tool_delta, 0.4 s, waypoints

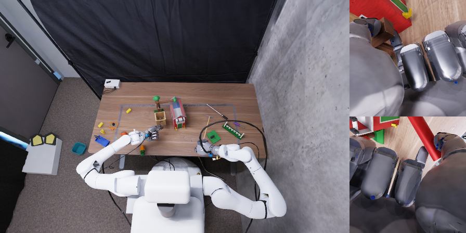R 163 1219 379, 12 85 51, 94 8 -34, 13, tips -52 -151 231, -51 -173 232, -28 -145 135, -6 -146 132, 13 -153 122. L -123 1304 575, 93 7 35, -4 99 -10, 14, tips -65 156 214, -67 179 216, -37 152 123, -16 154 122, 3 162 113. Camera 1455, -2 89 46, 100 2 0

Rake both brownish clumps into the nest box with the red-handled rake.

R500500500500500500492t500500500i500499500 L503504504501494498486t500500500i500499500r500500500
